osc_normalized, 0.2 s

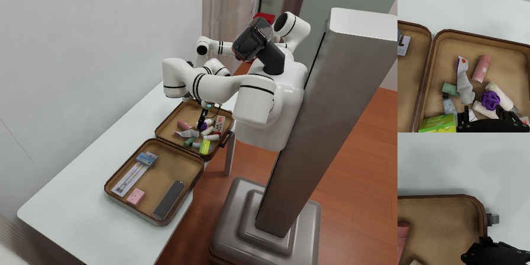R 359 -265 51, 1 0 -100, -7 -100 0, 6. L 261 -54 119, 26 -15 -95, 7 -98 17, 55. Camera -72 711 894, 29 -64 -71, -91 -42 0

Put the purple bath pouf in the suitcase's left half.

[0.000, 0.000, 0.000, 0.000, 0.000, 0.000, 1.00, 0.000, -0.037, -0.002, 0.009, -0.011, -0.038, -0.74]
